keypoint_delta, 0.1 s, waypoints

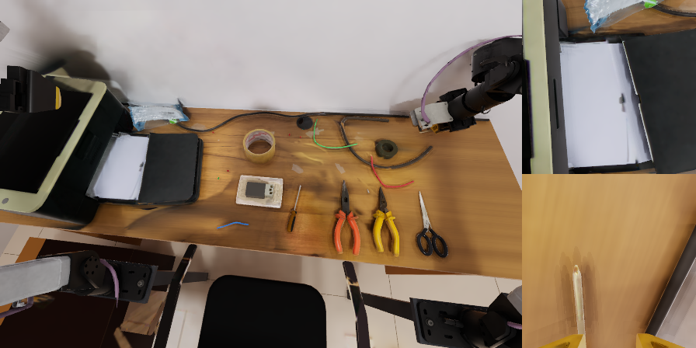R 473 512 398, 5 94 32, -18 -31 93, 21. L -412 240 270, 4 87 48, 99 3 -13, 94. Camera 559, -6 90 43, 100 6 0

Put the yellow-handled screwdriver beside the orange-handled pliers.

R502530502499500490501506483 L500500500504500499496500501
